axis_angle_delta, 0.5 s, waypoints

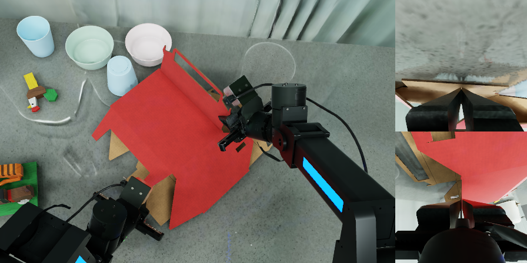R 522 -122 122, 48 57 -67, -66 74 15, 3. L 369 52 13, 65 -43 -63, 54 84 -1, 0. Camera 168 6 853, 40 -9 -91, -2 -100 8

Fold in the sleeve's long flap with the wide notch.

right position: -4.3 -3.5 3.9; rotation: 0.23 0.44 0.87 0.3; gripper: 0.0
left position: -0.1 0.2 -0.3; rotation: 0.54 0.83 0.13 1.6
